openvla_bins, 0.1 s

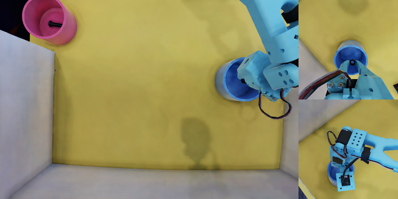R 177 -29 369, 5 0 100, -82 -57 4, 12. Camera 446, -1 4 -100

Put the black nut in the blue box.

128 129 131 128 128 130 0
